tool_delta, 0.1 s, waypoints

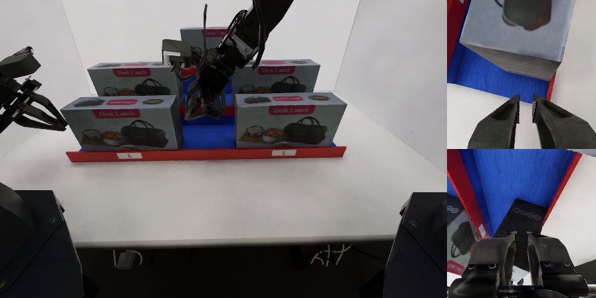R -84 199 403, -58 79 21, 12 34 -93, 11. L -393 218 391, 49 82 28, 22 19 -96, 11. Camera 317, -1 60 80, 100 1 0

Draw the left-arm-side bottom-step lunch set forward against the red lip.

R475510444506494496559 L525510435518486505560
